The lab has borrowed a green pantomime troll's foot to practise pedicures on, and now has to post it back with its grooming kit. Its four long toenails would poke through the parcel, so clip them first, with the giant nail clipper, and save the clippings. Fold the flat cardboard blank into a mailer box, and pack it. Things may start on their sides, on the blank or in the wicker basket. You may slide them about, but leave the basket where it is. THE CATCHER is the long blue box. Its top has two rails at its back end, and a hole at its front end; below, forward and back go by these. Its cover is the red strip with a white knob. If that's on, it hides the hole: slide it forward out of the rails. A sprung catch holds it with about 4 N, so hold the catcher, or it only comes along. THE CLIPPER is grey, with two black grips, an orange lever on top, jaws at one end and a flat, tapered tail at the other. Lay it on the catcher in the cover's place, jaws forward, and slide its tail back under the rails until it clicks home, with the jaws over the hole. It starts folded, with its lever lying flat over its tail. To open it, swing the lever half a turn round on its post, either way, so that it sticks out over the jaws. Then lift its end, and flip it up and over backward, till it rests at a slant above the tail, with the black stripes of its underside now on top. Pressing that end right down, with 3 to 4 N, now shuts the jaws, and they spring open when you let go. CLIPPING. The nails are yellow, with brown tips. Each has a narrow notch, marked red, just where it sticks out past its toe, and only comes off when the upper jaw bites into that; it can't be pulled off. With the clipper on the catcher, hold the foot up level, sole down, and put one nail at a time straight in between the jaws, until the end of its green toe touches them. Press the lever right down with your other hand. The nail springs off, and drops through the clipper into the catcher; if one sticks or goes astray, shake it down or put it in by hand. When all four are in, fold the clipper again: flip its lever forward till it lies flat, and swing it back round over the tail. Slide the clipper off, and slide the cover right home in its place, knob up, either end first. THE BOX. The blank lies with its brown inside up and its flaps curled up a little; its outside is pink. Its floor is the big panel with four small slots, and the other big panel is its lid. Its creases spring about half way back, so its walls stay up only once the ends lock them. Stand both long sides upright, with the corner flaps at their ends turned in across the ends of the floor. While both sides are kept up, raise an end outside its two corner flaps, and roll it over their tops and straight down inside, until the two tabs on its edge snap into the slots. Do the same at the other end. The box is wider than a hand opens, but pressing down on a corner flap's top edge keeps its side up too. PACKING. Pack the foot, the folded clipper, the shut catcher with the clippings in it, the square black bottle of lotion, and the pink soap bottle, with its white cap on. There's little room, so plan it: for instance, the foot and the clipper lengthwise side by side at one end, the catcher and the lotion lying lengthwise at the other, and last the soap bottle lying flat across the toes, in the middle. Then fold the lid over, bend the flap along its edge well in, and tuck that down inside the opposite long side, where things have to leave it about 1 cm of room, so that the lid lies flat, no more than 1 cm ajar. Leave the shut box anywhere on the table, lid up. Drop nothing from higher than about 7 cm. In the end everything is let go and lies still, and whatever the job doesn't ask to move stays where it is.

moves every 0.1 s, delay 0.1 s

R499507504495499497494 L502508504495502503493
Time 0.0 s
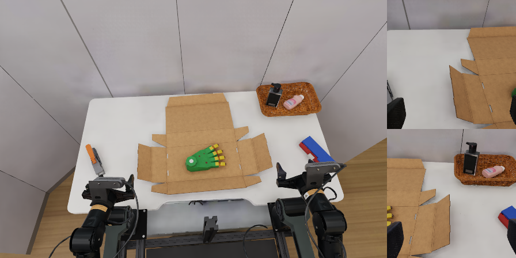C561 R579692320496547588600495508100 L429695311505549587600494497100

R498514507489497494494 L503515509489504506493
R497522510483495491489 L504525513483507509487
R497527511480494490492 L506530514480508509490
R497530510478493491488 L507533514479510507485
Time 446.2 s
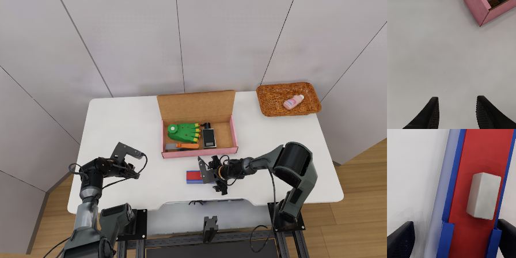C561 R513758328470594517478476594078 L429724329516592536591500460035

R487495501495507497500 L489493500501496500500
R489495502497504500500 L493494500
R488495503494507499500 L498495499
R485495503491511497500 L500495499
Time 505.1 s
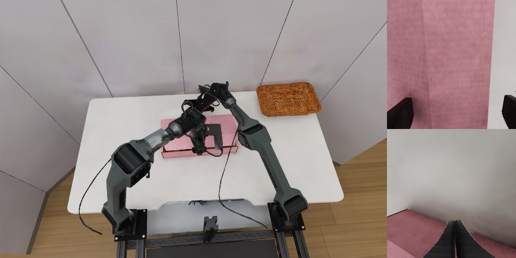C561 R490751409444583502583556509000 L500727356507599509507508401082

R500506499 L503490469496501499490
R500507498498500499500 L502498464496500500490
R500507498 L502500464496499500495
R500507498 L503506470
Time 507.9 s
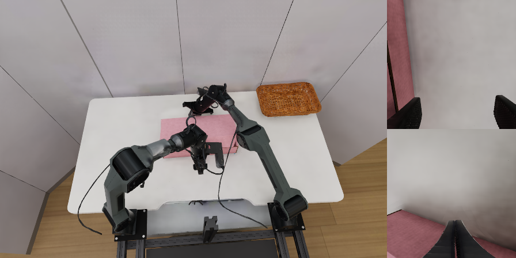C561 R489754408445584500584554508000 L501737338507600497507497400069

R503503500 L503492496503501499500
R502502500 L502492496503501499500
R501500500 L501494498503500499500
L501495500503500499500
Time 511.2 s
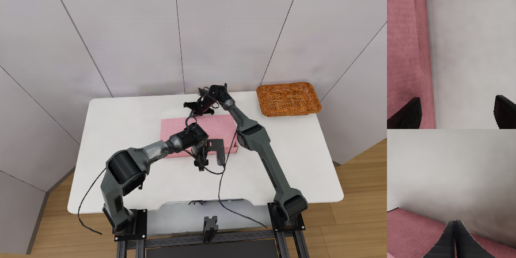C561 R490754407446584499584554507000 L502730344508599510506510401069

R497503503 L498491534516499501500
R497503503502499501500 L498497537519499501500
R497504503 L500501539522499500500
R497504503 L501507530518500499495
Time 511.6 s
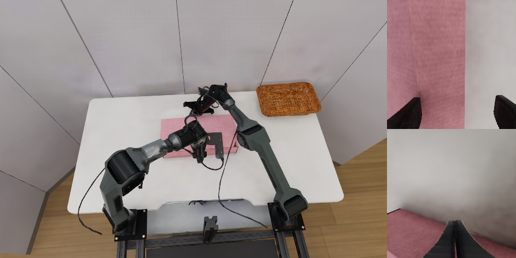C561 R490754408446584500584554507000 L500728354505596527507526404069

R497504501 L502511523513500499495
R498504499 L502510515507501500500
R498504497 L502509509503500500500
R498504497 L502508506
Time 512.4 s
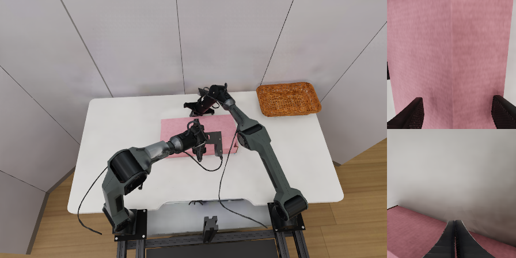C561 R490754406447585498584553508000 L500731361505592540507540408064

R492503494500500501500 L501508508510501500493
R491503492 L501506511512500500493
R489504490 L501501515512500500500
R487505487 L501496518511500499495
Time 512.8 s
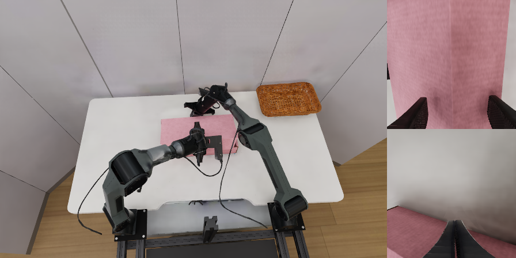C561 R491753406447585500584553507000 L500733360504588547506546412056

R485506484 L500494519510501499500
R485507484 L501494517507501499500
R484508482497498500500 L501494516507501499500
R483509479496497500500 L500493516507500499500
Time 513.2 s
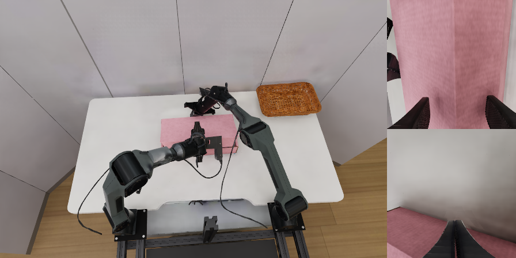C561 R491752406446584503584553508000 L500733363503585553505553415053

R483509479496497500500 L500493516507500499500
R483510479496497500500 L500493517507500499494
R483511479496497500500 L500492517508501499494
R484511480495496500500 L500493515507501499500
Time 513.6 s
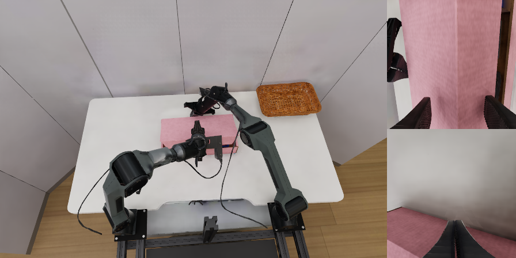C561 R491752406446584505584553507000 L500732364503582557505557418049

R484512480495496500500 L500494513505501499500
R484512480495496500500 L500495512503500499500
R484512480495496500500 L500495512
R484512480495496500500 L500495512
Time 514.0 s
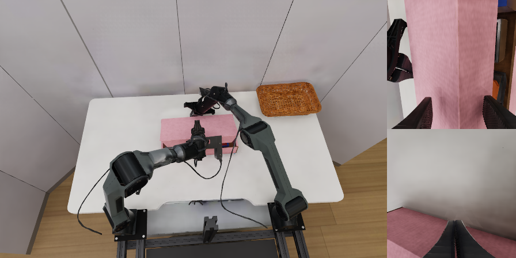C561 R491751406446584505584553507000 L500731365503580559505559420048

R484512480495496500500 L500495512
R485511480495496500500 L500495512
R485511480495496500500 L500495512
R485511481495496500500 L500495512
R485511481495496500500 L500495512
R485511481495496500500 L500499510
R485511481495496500500 L500504509
R485511481495496500500 L500508508501500499500
R486511482495496500500 L500511507
R486512482495496500500 L500515507499500499500
R486512482495496500500 L500516507497500499500
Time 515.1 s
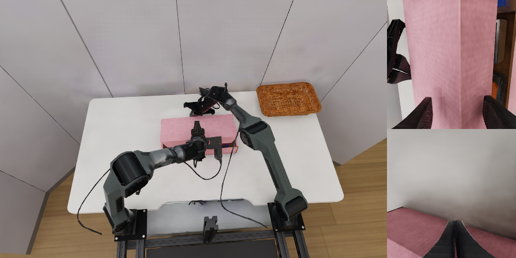C561 R490751406446584505584553508000 L500733365504580560505559420048

R487512483495497500500 L500517507496500500500
R488512483495497500500 L500517508496500499500
R488513484495497500500 L500516508496500499500
R488513484495497500500 L500514508495500499500
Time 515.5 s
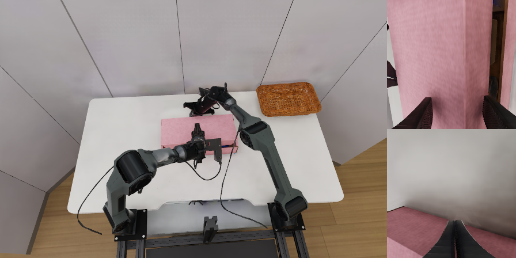C561 R490751406446584505584553508000 L500739364504583556505556417048

R489512484495497500500 L500511507494500499500
R489512484495497500500 L499509505493499499500
R490513486495497500500 L499509504492499499500
R491512488495497500500 L499509503491499499500
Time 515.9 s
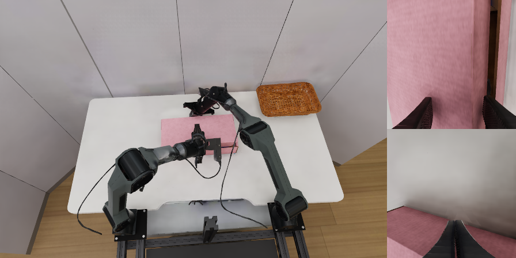C561 R490751406446584505584553508000 L500741364505586550505550413048

R492512490495497500500 L499508504493499500500
R493512492495498500500 L499506504496499500500
R494512495496498500500 L499505501494499500508
R496512497496499500500 L499504498490499500508
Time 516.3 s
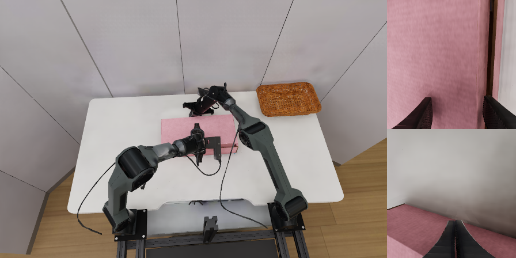C561 R489751405446584502584554509000 L500742364506589544505544410049

R498512501498499500500 L499504494486499500513
R500511506500500501500 L500505490484499500510
R501509511501500502500 L500504489484500500514
R502507516503501502500 L499504489483500500509
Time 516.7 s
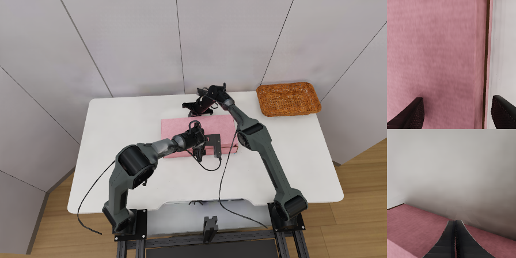C561 R488753406446584500584554510000 L500742362506594532506532405066

R503492515504501503500 L499506489481500500500
R504478514505502504500 L500508488478500500500
R508463512507503504514 L500512489481500500500
R510452511509503505506 L499515489484500501500
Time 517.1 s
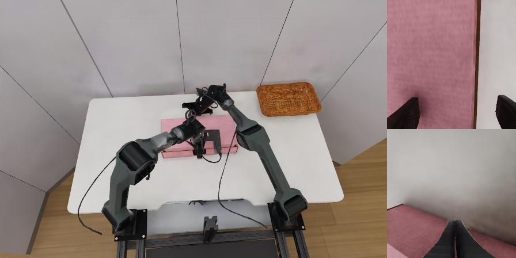C561 R488752406445584498583555511002 L500742361509598516507515401073

R510455512509503504500 L499515489488500501500
R520465509511503502505 L499514491491500501500
R531477503511503500510 L498513493493500501500
R538483500511503499505 L498513494494500501500
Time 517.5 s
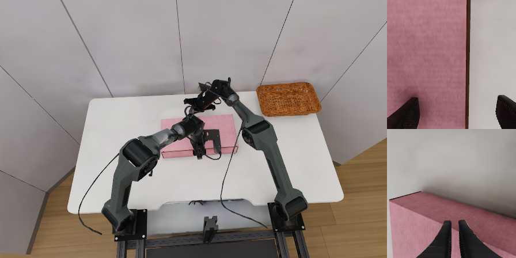C561 R492740403444583500582555514009 L501745359509599506508505400073

R541484501512503498512 L498511495495500501500
R542484501513503498512 L498510495495500502500
R542484499513503497506 L498511495495500502500
R531487504511503498500 L498511495496500502500
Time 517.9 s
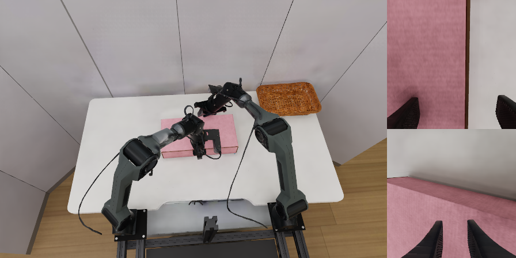C561 R504736397447585505584551518023 L501745359510599505508504400073

R532488504511503498512 L498511495496500501500
R537489502511503497512 L498511495496500501500
R542488498512502496505 L498511495496500501500
R533489504511503497500 L498511495496500501500
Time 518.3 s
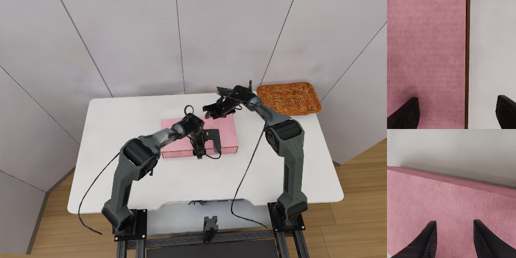C561 R514734392450586509585547522034 L501745359509599504508504400073

R534489504511502497512 L498505495497500502500
R538489501511502496512 L498500495498500502500
R544489497511502495506 L498495495
R535490503510503496500 L499495495499500502500
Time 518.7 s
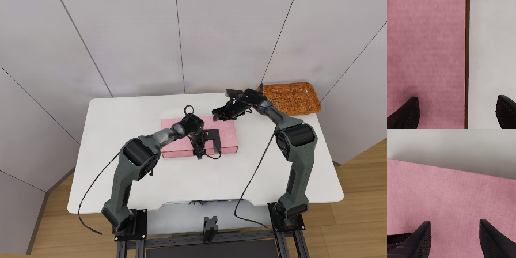C561 R524731387452587513586544525046 L500745358509599504508503400073

R536490503511502495510 L498483497501499501500
R539490500512502494510 L499470500505499500500
R539490498511501494500 L498466501505499500500
R536491502510502495505 L485471499507495499500
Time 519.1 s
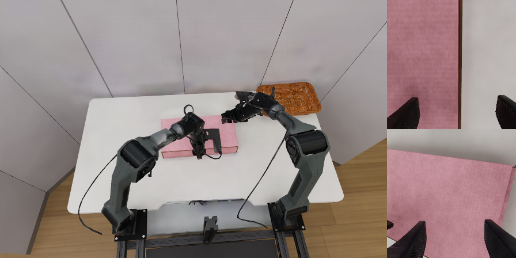C561 R534728383455588518588539527055 L500739357508600506508505400073

R531492504510502496505 L472478497508491499500
R526494506509502496500 L470486497507491499500
R518495509508502497500 L467491500507489497500
R512496512507503498500 L463494500508488496500
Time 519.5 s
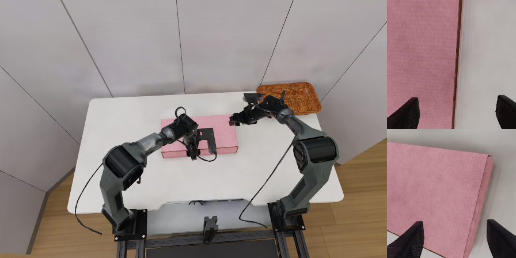C561 R541727380458588521589536529060 L492732354507599513515512402073

R510497513506503498500 L460495500508487496500
R510497513506503498500 L473496502507491497500
R510497513506503498500 L476496502506492497500
R509496513506503498500 L477497502506492498500
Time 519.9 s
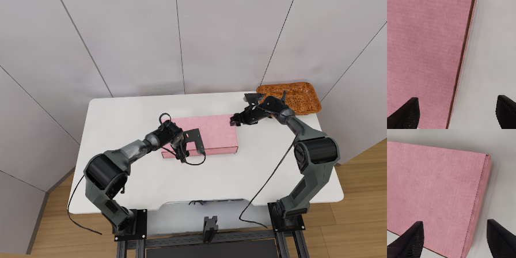C561 R542726380458588521589535530060 L480730353508597521528518406073

R509496513506503498500 L477497501505492498500
R509496513506503498500 L480497502505492498500
R509496513506503499500 L484497502504494498500
R509496513506503499500 L491498503503496498500
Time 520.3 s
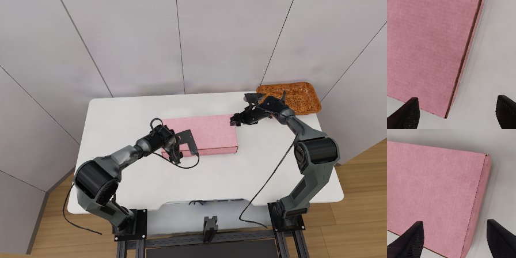C561 R542726380458588521589535530060 L473729352507596527535523409073

R509497513506503499500 L493498503502497498500
R509497513506503499500 L493498503502497498500
R509497513506503499500 L491499502503497499500
R508496513506503499500 L491499502503497499500
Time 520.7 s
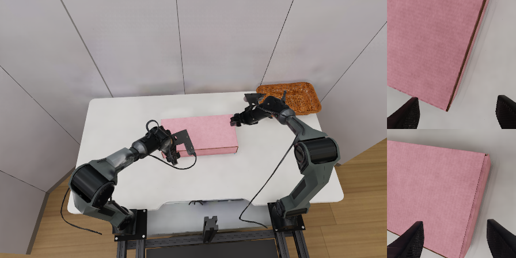C561 R542727380458588521589535530060 L470729351507596529538524411073

R508496513506503499500 L491498502503496499500
R508496513506504499500 L492498503502497498500
R508496513506504499500 L495499503502498499500
R508496513506504499500 L498499503
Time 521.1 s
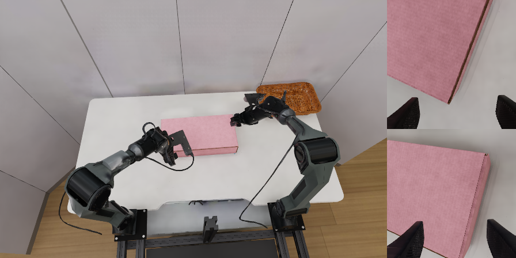C561 R542727380458588521589535530060 L467729351507595531541525413073

R508496514506503499500 L500499503
R508496514506503499500 L501499503
R507497511505503499500 L501499503
R506497510504502499500 L501499503
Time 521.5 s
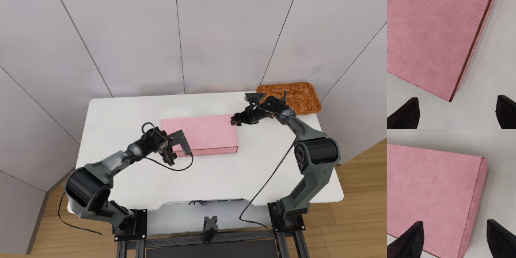C561 R543726381459588523589534530060 L467729351506595531542526413073

R505497509504502499500 L501499503
R505497509504502499500 L501499503
R505497509504502499500 L501499502
R505497509504502499500
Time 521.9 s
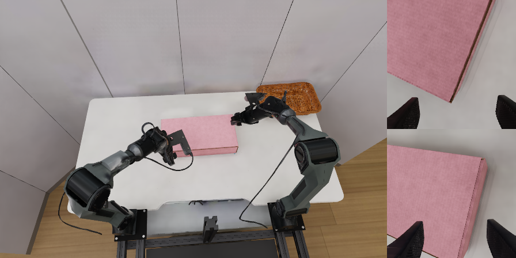C561 R543726381459588523589534530060 L467729351507595532542526413073

R505497509504502499500
R505497509503502499500
R505497507503502499500
R504498505
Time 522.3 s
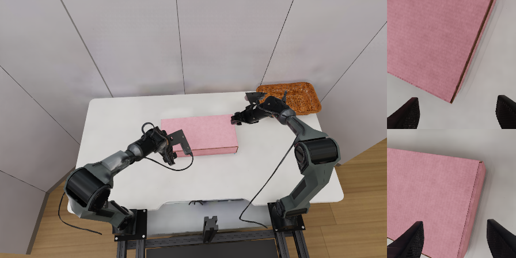C561 R543726382459588525589533530060 L467729352507595532542526413073

R503498505
R503498504
R503499504
R503499503
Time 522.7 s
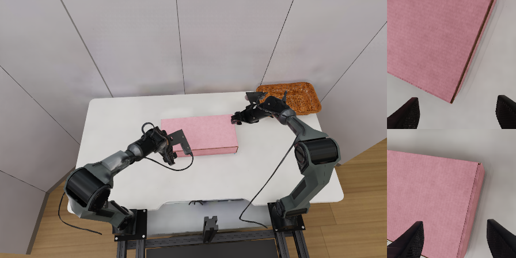C561 R543726382459587526590533529060 L467729352507595532542526413073

R503499503
R503499503
R503499503
R503499503
R502499503
R501499502
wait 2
